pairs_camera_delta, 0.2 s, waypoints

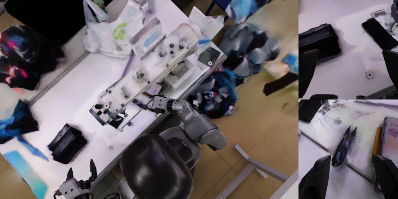R 5 18 731, -82 -8 56, 18 -98 12, 51. L -268 263 585, -30 -71 64, 92 -38 2, 82. Camera 792, 0 -7 -100

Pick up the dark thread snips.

R: position x=-12 y=+10 z=+3 rotation rx=+1.3 ry=+1.4 rz=-0.5 grip=-1
